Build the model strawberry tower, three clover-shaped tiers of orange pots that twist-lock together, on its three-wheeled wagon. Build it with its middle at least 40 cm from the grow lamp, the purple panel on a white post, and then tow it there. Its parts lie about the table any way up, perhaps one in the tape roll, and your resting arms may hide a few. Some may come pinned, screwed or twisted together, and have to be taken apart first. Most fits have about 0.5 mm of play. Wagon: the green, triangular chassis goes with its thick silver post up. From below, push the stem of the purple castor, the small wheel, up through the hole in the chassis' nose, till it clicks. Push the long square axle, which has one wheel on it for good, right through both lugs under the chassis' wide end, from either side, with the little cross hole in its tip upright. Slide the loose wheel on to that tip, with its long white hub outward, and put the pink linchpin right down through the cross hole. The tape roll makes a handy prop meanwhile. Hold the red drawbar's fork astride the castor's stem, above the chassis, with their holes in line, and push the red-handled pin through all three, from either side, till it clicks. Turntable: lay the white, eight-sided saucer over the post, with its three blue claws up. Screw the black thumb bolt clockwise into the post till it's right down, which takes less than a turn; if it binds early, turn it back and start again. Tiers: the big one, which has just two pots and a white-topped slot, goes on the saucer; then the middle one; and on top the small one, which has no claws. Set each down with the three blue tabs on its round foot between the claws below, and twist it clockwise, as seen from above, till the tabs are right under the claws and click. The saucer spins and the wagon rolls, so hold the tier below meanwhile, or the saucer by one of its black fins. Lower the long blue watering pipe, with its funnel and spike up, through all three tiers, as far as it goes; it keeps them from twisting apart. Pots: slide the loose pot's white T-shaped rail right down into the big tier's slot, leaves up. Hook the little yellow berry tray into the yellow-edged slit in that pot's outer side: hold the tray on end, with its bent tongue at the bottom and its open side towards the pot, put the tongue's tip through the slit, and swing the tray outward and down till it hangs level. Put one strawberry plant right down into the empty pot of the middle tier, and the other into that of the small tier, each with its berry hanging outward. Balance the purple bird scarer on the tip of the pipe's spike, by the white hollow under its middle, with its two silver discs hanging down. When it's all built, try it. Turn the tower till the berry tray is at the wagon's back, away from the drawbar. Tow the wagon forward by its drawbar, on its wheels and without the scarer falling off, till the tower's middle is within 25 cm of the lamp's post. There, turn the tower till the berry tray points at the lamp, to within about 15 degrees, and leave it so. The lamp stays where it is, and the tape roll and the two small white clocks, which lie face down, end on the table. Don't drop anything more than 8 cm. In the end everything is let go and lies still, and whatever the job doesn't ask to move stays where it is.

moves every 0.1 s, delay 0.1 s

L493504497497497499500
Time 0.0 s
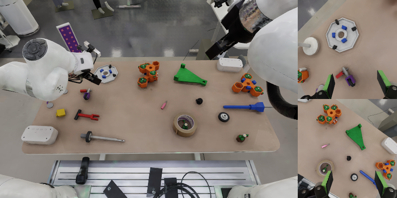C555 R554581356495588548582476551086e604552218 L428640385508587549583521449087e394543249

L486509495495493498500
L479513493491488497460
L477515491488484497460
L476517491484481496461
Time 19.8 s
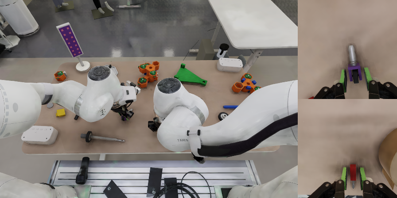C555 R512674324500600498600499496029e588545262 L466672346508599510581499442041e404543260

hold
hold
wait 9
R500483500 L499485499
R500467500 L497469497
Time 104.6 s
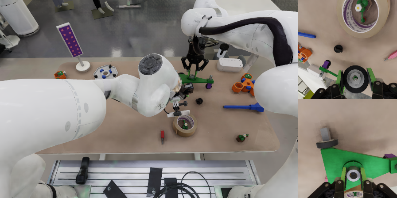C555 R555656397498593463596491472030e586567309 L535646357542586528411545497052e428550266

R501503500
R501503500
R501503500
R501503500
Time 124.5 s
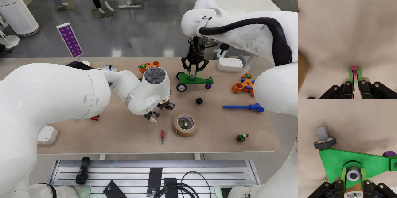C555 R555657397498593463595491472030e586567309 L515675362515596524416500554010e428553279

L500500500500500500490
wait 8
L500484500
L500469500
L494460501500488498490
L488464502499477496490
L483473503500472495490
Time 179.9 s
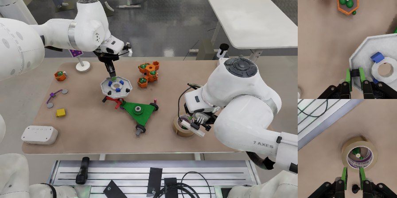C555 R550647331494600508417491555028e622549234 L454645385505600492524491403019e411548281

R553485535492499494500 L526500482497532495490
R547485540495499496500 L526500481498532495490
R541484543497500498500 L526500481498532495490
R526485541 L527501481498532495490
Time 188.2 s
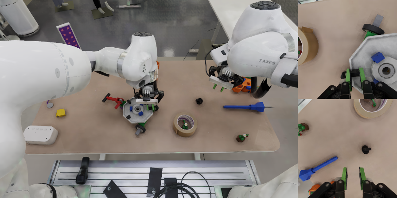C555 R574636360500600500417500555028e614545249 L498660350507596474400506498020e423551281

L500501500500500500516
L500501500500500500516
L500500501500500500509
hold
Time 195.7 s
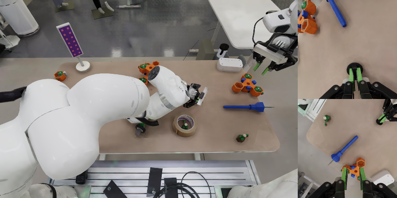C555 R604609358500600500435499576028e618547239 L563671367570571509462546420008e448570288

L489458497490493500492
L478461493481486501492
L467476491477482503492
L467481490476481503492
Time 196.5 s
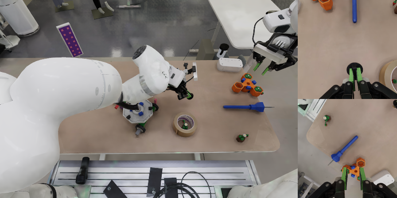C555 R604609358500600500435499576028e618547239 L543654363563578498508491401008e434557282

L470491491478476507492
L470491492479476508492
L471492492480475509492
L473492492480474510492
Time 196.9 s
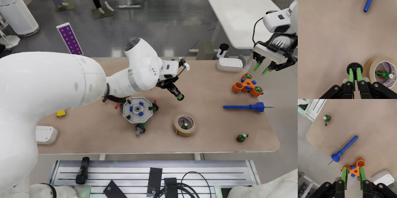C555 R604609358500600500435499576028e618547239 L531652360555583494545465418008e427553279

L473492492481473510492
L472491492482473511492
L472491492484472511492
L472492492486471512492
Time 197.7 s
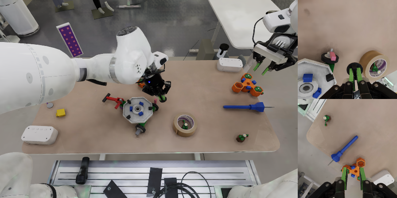C555 R604609358500600500435499576028e618547239 L509647356532594492595468500008e414547275

L471493492493469512492
L470493492494469512492
L468492492496469512492
L467492491497469512492
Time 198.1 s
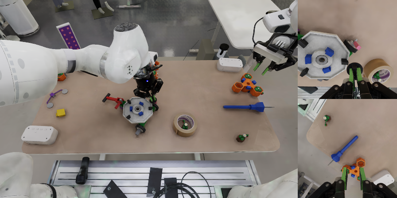C555 R604609358500600500435499576028e618547239 L498645353518598495588486545008e407545273

L467496492500470511492
L467499491501472510492
L472506493501477507492
L477510495501481506492
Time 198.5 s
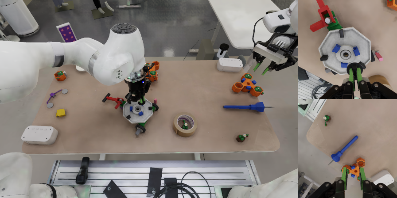C555 R604609358500600500435499576028e618547239 L485645350505600499565497576008e400544271

L488515498501488504492
L496516499502494502492
L500509500501497500492
L499502501
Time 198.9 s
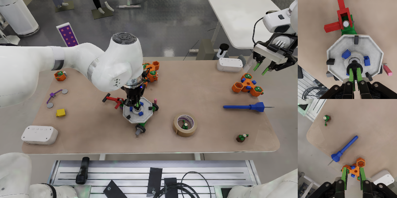C555 R604609358500600500435499576028e618547239 L482652349501600501555499583008e400544271

L498496501
L498497500
L499498499
L499498499
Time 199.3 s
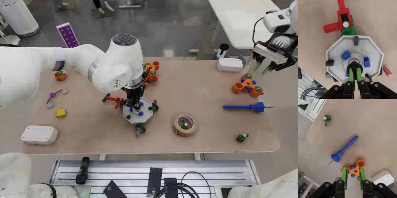C555 R604609358500600500435499576028e618547239 L482651350502600501555498583008e400544271

hold
hold
hold
hold
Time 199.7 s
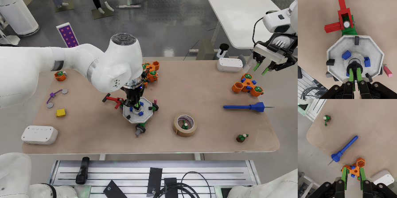C555 R604609358500600500435499576028e618547239 L482651350502600501555498584008e400544271

hold
L500502500501500502492
L501505500502500503492
L502507501501500503492
L502508501
L501504502
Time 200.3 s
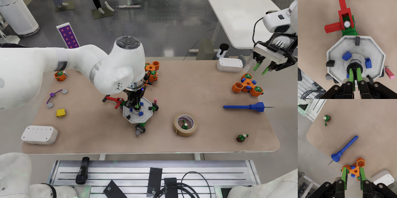C555 R604609358500600500435499576028e618547239 L482653349498600503555499584008e401544271

L502501501
hold
hold
L501503501
L502505501500499499492
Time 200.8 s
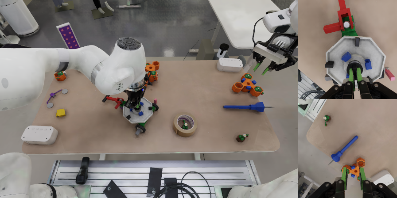C555 R604609358500600500435499576028e618547239 L482653349498600502555499584008e402544271

L501508501
L501508500
L500505500
L500502500
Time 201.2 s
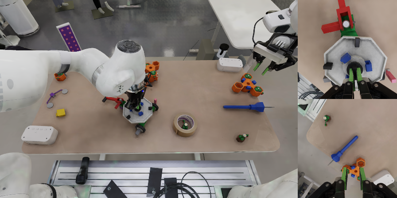C555 R604609358500600500435499576028e618547239 L483656350499600503554498584008e403544271

hold
hold
L501501500500516500492
L500501501500532500492
L500501501500537500492
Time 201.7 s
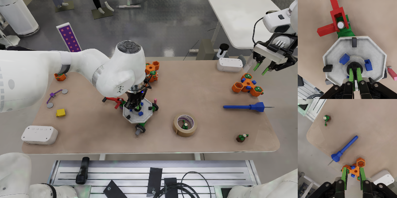C555 R604609358500600500435499576028e618547239 L483656350499600503572499569008e403544271

L500501501500536500492
L501500501500536500492
L501500501500536499492
L501500501500536499492
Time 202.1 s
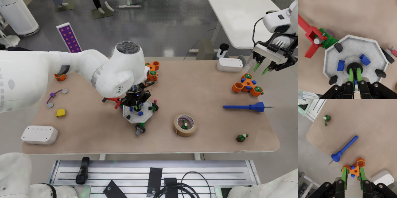C555 R604609358500600500435499576028e618547239 L483656350500600503598499521008e402544271

L500500501500536499492
L501500500500536500492
L501500500499536500492
L501501500499536500492
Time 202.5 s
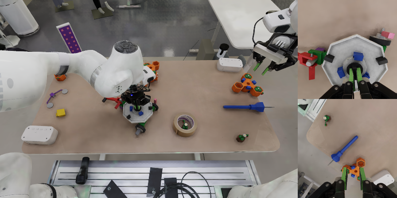C555 R604609358500600500435499576028e618547239 L483656350502600502595499468008e402544272

L500501501499536500492
L501501501500536500492
L501500501500536500492
L501500501499536500492
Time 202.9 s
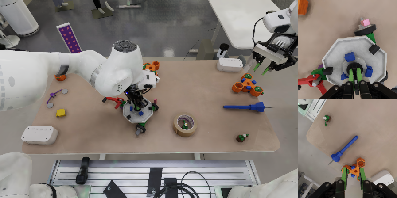C555 R604609358500600500435499576028e618547239 L482657350502600501564499423008e403544272

L501500501499536500492
L501500501499536500492
L502500500500536499492
L501500501500536499492
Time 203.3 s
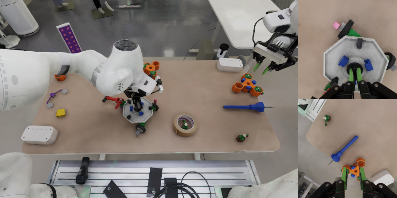C555 R604609358500600500435499576028e618547239 L482657350502600499515499401008e404544272

L501500501500536500492
L501500501500536500492
L502500500499536500492
L501500500499529500492
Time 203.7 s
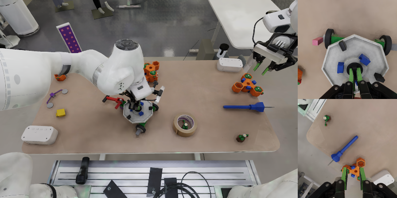C555 R604609358500600500435499576028e618547239 L483657350502600498461499408008e404544273

L501499500499521500492
L501499500500518500492
L500500500500518500492
L500500500500510500492
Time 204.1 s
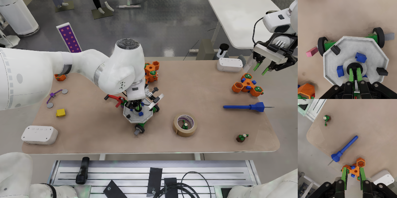C555 R604609358500600500435499576028e618547239 L483657350501600497436499423008e405545273

hold
hold
hold
L501499500500500501516
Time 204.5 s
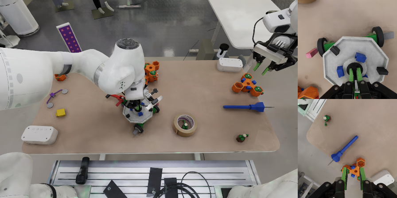C555 R604609358500600500435499576028e618547239 L483657350501600497435499424008e405545273

L500499500500500501516
L500499500500500501516
L499500501500500500508
hold
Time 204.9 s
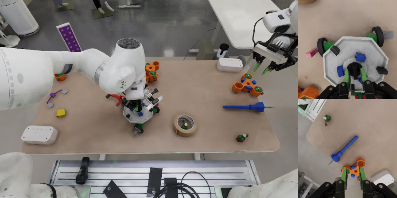C555 R604609358500600500435499576028e618547239 L483657350501600497435498424025e405545273

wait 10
R489504504500503501500 L500484500
R478507508500506502500 L500468501
R461513514500510504531 L488449497501500501540
R454515516500514505531 L477445493501500502540
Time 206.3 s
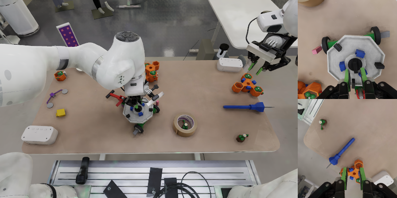C555 R595611361497600500441498581032e616546243 L482646350501600497434499425027e399544271

R451516517500517507528 L462450486502499504540
R451516516500518508518 L455456484503499505536
R452515516500519508509 L447466485505499506527
R453515516500521508500 L444470488506499506518
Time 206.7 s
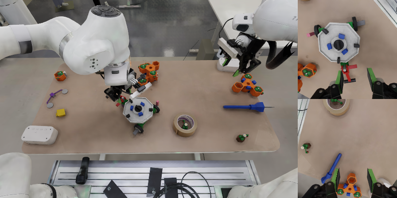C555 R576618369487599502465493594060e611545250 L465627345496600501435498424062e380545264

R453515516500521509500 L439478494505497505510
R455515515501521509500 L439482497503495503500
R455514515501522509500 L438489502501492498500
R454514515501522509500 L439491504500490494500
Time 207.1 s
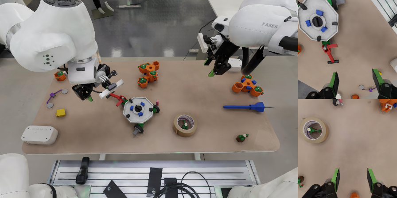C555 R557624376476597509498490599060e606544256 L440619344493600505441500419072e364549254

R455515516500522509500 L445499513498488490500
R455515516500522509500 L450504521498487488500
R454514516500521509500 L478515534498487486500
R453515515501521509500 L499521540498487485500
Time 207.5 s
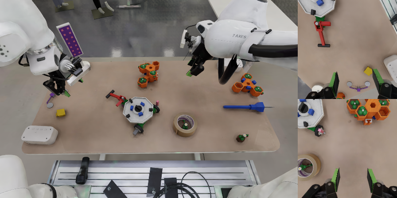C555 R538630383468593518531492595060e600544262 L421620353510599502458506410072e356553249

R453515516501521508500 L520526542498486484500e509492530
R452516516501520508500 L526524540498485483500e509493531
R454518517500517507500 L530521534498485481500
R456519518500515507500 L529522534498485482500
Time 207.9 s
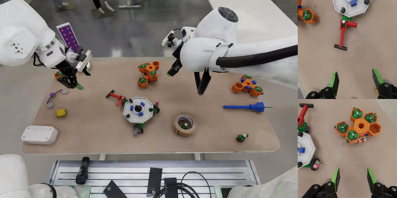C555 R519637389464589528557497582060e592546270 L431630369534594504481511402072e360551259

R465521516500512505500 L533524533498485483500
R472521514501510504500 L536524531498485483500
R484519510501506502500 L538524529498484483500
R489516509 L539525528498484484500
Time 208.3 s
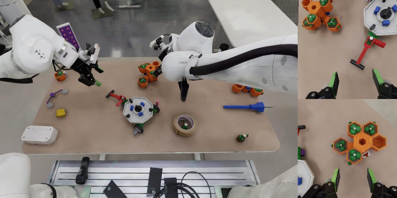C555 R507646395464587534568500573060e585549279 L445639381554583511507509401072e365550271

R495508504 L543526525498486486500
R498500502 L546527524498487487500
R499497499 L547527521498490490500
R500498499 L545528520499493493500
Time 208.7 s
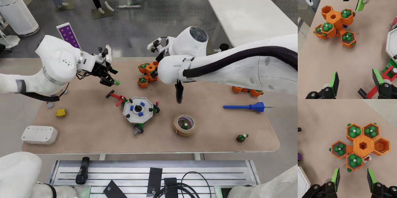C555 R506649397464587534569500573060e582551281 L463650390565573520527502404072e370552286

L540526517499497496500
L534525515
L523520511
L519517509
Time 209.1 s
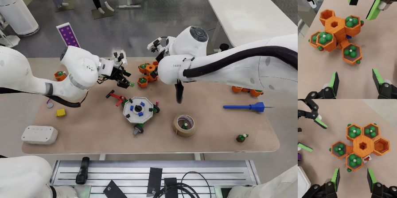C555 R506648397464587534568500573060e583550281 L477660395567571521529501404072e375558301

L509510504
L504503502
hold
hold
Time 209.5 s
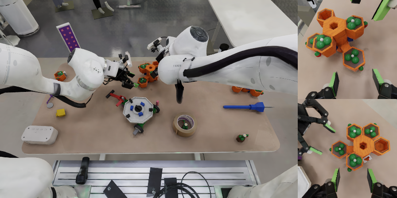C555 R506648397464587534568500573060e583550281 L479663396567571521530501404072e377560305

hold
hold
hold
R498506503 L505505502
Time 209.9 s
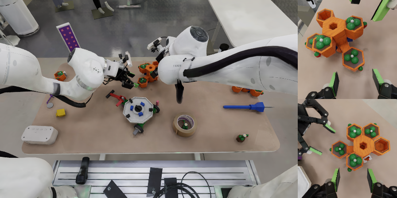C555 R506648397464587534568500573060e582551281 L479662396567571521529501404072e377561306

R496511507500501501500 L510510503
R496511507 L509509504
R495509507 L508508504
R496507505 L505507504
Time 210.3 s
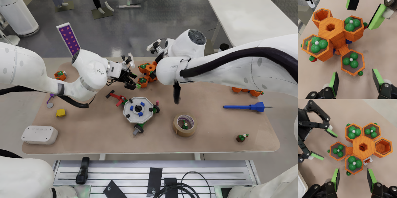C555 R505652398463586535569500572060e581552284 L482665396567571521529501404072e378562308

R496508506 L508508503
R496509506 L508507504
R497504504 L504504503
R497504504 L504505502
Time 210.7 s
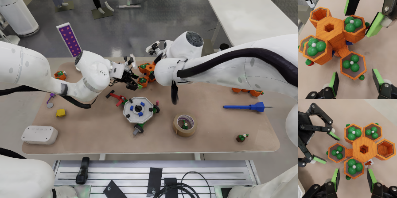C555 R504655399463586534569500572060e579553286 L485668397567571521529500404072e380564311

R498505504 L504505502
R497508505 L506507503
R497506504 L505505503
R498503503 L503503502
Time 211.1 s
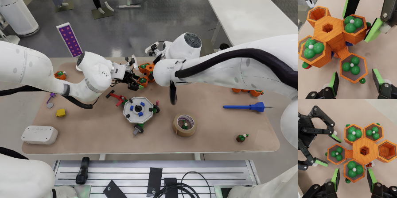C555 R503657400463586534569500572060e578554287 L486670398567571521529500404072e380565312

R499500502
R499500502
hold
hold
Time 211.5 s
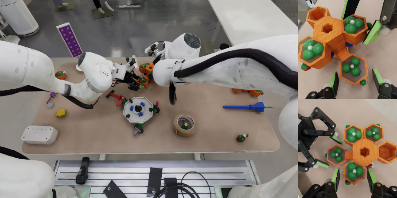C555 R503657400463586535569500572060e578554287 L486670398567571521529500404072e381565312

hold
hold
R500500500500500500460 L500501500499500500460
R500500500500500500460 L500500500499500500460
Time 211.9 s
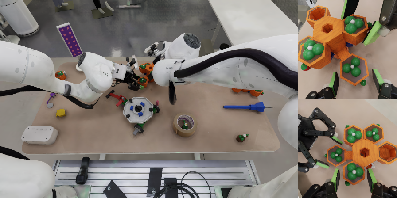C555 R503657401463586535569500572056e578554287 L487670398567571521529500404069e381566313

R500500500500500500460 L500500500500501500460
R500500500500500500460 L500500500500500500460
R500500500500500500460 L500500499500500500460
R500500500500500500460 L500500499500500500460
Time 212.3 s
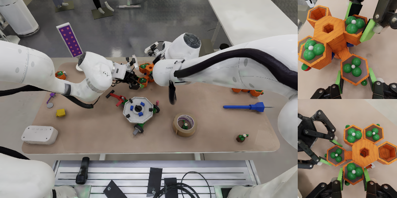C555 R503657401463586535569500572041e578554287 L487670398567571521529500404053e381566313

R500500500500500500460 L500500499500500500460
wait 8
R501500501500499500490
R502500501500497500490
R502500501500495500490
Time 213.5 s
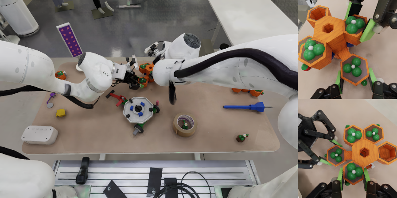C555 R503657401463586534568500574041e578554288 L487670398567571521529500404053e381566313

R503500501500495500490
R503500501500494500490
R503500502500493500490
R504500502500491501490
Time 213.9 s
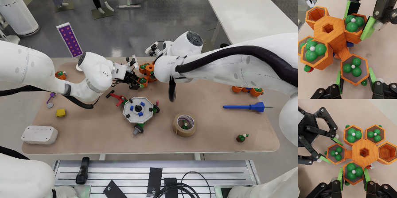C555 R504657401460586531561500579041e579554288 L487670398567571521529500404053e381566313

R504500503500490501490
R504500504500489501490
R504500504500488500490
R504500504500487500490
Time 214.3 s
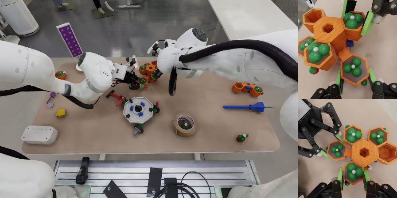C555 R506657402455586524548501588041e581555290 L487670398567571520529500404053e381566313

R504500505500487500490
R504500505500487500490
R503500505500487501490
R503500505500488501490
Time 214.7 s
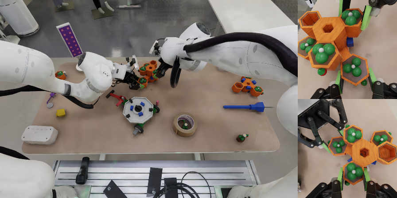C555 R507657403452586515531501595041e582556294 L487670398567571520529500404053e381566313

R503500505500488500490
R502500505501489500490
R502500505500490500490
R502500504500491500490
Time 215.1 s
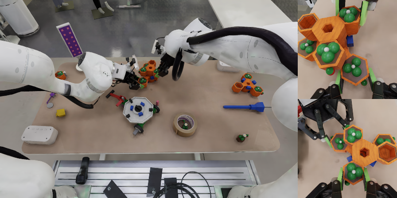C555 R508657404450586507515501599041e583558297 L487670398567571520529500404053e381566313

R502500504500491500490
R501500504501492500490
R501500504500493500490
R501500504500493500490
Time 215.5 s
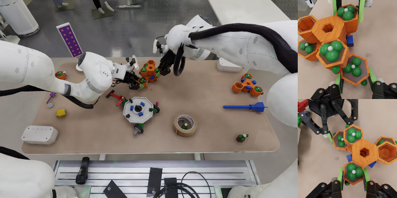C555 R509657405449586501504501600041e584560300 L487670398567571520529500404053e381566313

R501500504500493500490
R501500503500495500490
R501500503501496500490
R501501503501496500490
